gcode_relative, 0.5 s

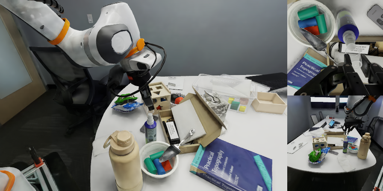R 456 -4 232, 20 -16 -97, 63 78 0, 23. Camera 122 -326 565, 58 62 -53, 71 -70 -5

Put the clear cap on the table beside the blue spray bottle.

G91 G1 X0.2 Y1.3 Z0.6 A0.0 B0.0 C-0.4 S0.0
